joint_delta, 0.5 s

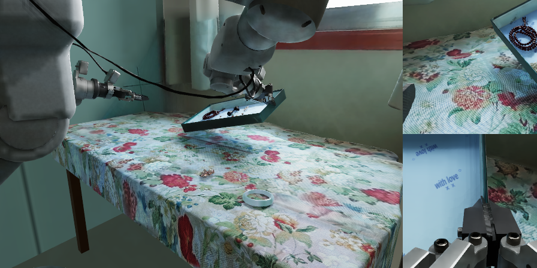R joints 1 39 -60 102 78 -12 50, 662 -198 160, 89 -2 -46, 11 -96 26, 2. L joints 101 -64 -28 -128 -19 7 -9, 425 219 163, 96 -12 -24, -13 -99 -3, 100. Camera -150 -669 327, 68 68 -29, 71 -71 0

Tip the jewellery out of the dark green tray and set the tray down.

R541465502401353520335498
